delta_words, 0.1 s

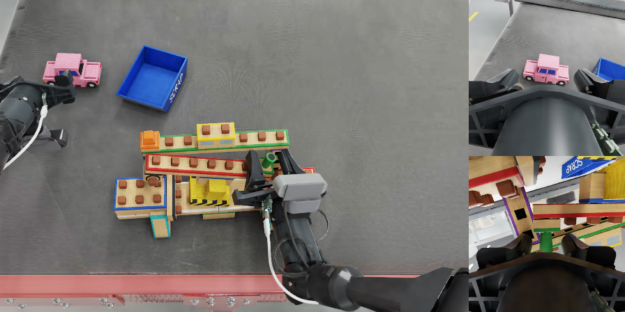R 83 685 355, -23 8 97, -94 -28 -20, 40. L -350 707 531, -1 48 88, 99 -13 8, 75. Camera 840, 3 88 47, 100 -3 0

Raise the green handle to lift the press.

R left 1 down 4 tipnear 1 close 5 L left 4 up 13 tipaway 2 ccw 2 tipright 2 close 1
